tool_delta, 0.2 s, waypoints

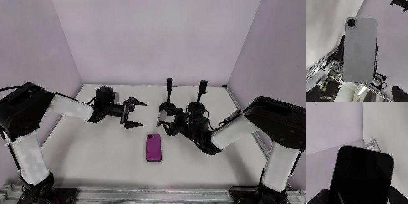R 64 519 492, -65 14 75, -9 96 -26, 77. L -48 493 476, 98 19 -5, 19 -85 49, 94. Camera 661, 0 66 75, 100 -1 0

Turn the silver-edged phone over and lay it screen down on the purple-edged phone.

R500500500500500500481 L502502532497497504500
